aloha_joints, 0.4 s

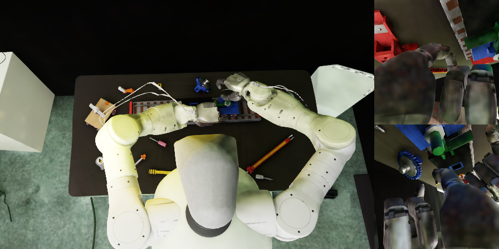R joints 90 -45 -22 83 -90 -10 -2, 540 -121 140, 11 43 -90, -96 -20 -21, 28, tips -32 -78 199, -28 -110 198, -15 -76 99, 4 -80 92, 22 -87 79. L joints 94 -14 -42 75 -111 -31 10, 420 -93 78, 7 -34 -94, 24 -91 35, 0, tips -26 100 185, -28 105 185, -12 79 97, 5 80 91, 24 86 80. Camera 3 52 1301, 32 -1 -95, -7 -100 -1
[1.644, -0.243, -0.740, 1.310, -1.943, -0.548, 0.171, 0.00, -0.026, 0.100, 0.185, -0.028, 0.105, 0.185, -0.012, 0.079, 0.097, 0.005, 0.080, 0.091, 0.024, 0.086, 0.080, 1.575, -0.781, -0.376, 1.456, -1.567, -0.175, -0.043, 0.29, -0.032, -0.078, 0.199, -0.028, -0.110, 0.198, -0.015, -0.076, 0.099, 0.004, -0.080, 0.092, 0.022, -0.087, 0.079]

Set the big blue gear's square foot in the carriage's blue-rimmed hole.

[1.644, -0.243, -0.740, 1.310, -1.943, -0.548, 0.171, 0.00, -0.026, 0.100, 0.185, -0.027, 0.104, 0.185, -0.012, 0.079, 0.097, 0.005, 0.080, 0.091, 0.024, 0.086, 0.080, 1.595, -0.693, -0.401, 1.394, -1.640, -0.158, -0.067, 0.36, -0.032, -0.076, 0.200, -0.029, -0.112, 0.199, -0.015, -0.076, 0.100, 0.004, -0.080, 0.092, 0.022, -0.087, 0.079]
